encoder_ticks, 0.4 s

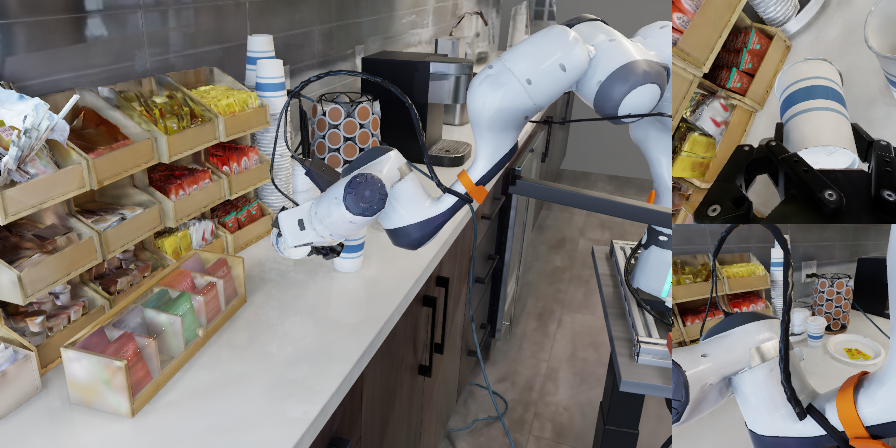R joints 55 51 -30 -84 -46 132 -24, 726 260 85, 58 -58 -56, -79 -24 -57, 68. Camera 293 1323 598, 29 -88 -38, -95 -31 0
2672,2628,1703,1089,1530,3546,1776,68

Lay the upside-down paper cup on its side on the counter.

2736,2646,1663,1030,1375,3585,1723,68
